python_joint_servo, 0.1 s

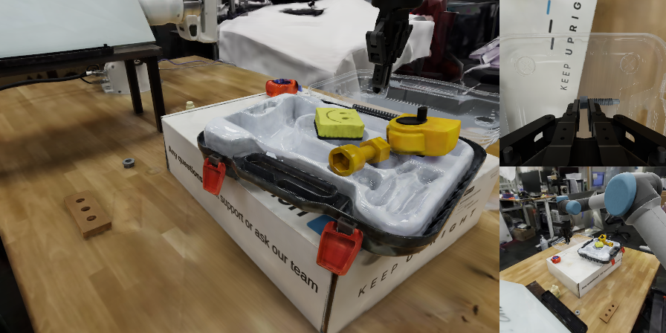R joints -203 -40 53 -103 -90 -109, 796 -195 176, 0 0 -100, 100 -7 0, 10. Camera 208 -388 331, 66 56 -51, 64 -77 -1
arm.servo_j([-3.547, -0.693, 0.917, -1.796, -1.568, -1.910])
arm.gripper.move(0.010)

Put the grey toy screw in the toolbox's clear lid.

arm.servo_j([-3.547, -0.686, 0.936, -1.823, -1.568, -1.910])
arm.gripper.move(0.000)
